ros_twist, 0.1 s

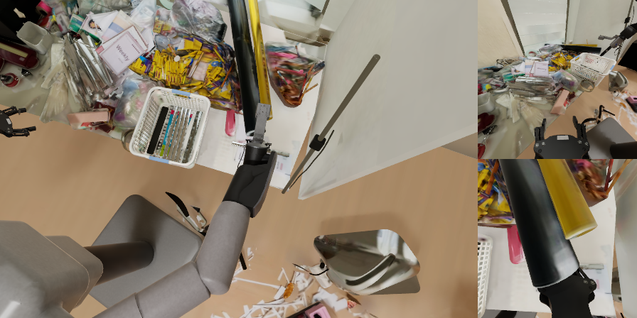R 650 -232 34, 40 15 -90, 36 -93 0, 23. L 266 424 150, 75 -33 -57, -39 -92 1, 70. Camera 358 -348 1064, 19 13 -97, 55 -83 -1

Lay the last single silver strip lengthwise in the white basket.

right_twist: {linear: {x: -0.005, y: -0.001, z: -0.007}, angular: {x: 0.00, y: 0.00, z: 0.00}}
right_gripper: {position: 0.023}
left_twist: {linear: {x: 0.000, y: 0.000, z: 0.000}, angular: {x: 0.00, y: 0.00, z: 0.00}}
left_gripper: {position: 0.070}
